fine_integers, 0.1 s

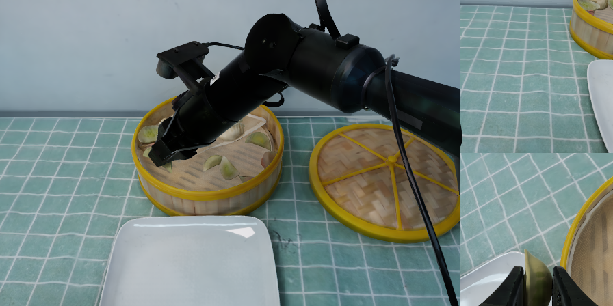R 393 124 152, 9 67 -74, 85 -44 -29, 17. L 169 288 136, 92 -1 -40, -1 -100 1, 99. Camera 35 29 516, 70 1 -72, 0 -100 -2
39316,12350,15222,-21930,-11719,-5634,1716,16899,28817,13617,26135,-64,17184,9920

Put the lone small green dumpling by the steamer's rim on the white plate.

32559,13216,11304,-21649,-12570,-4319,1394,16900,28815,13619,26134,-63,17184,9920
